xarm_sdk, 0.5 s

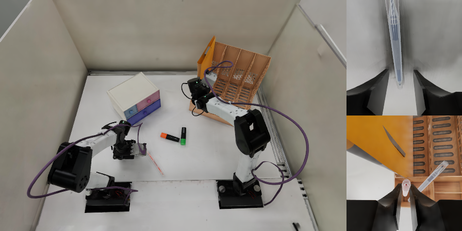R 478 -149 154, 83 -28 -49, -42 -89 -20, 11. L 184 268 14, 0 -10 -99, -100 4 0, 41. Camera -171 22 969, 52 -2 -85, -2 -100 1
right.set_servo_cartesian([477.6, -149.2, 154.4, -158.2, -58.3, -43.8])
right.set_gripper_position(98)
left.set_servo_cartesian([184.0, 268.5, 14.0, -179.9, -5.8, -92.2])
left.set_gripper_position(374)

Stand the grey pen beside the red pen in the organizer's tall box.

right.set_gripper_position(238)
left.set_servo_cartesian([184.8, 267.6, 15.7, -180.0, -6.1, -92.2])
left.set_gripper_position(0)
